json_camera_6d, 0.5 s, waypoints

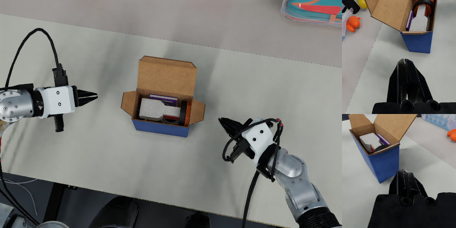R 112 16 807, -66 -54 52, 70 -69 17, 0. L -162 -36 787, 78 -15 61, 12 99 8, 0. Camera 899, 0 -25 -97
{"right": {"position": [0.112, 0.016, 0.807], "rotation": [-0.269, -0.478, -0.836, 0.700, -0.694, 0.172], "gripper": 0.000}, "left": {"position": [-0.162, -0.036, 0.787], "rotation": [0.618, -0.007, -0.786, 0.119, 0.989, 0.085], "gripper": 0.000}}

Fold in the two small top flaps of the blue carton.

{"right": {"position": [0.113, 0.014, 0.805], "rotation": [-0.266, -0.471, -0.841, 0.697, -0.696, 0.169], "gripper": 0.000}, "left": {"position": [-0.155, -0.030, 0.806], "rotation": [0.402, -0.291, -0.868, 0.357, 0.923, -0.144], "gripper": 0.000}}
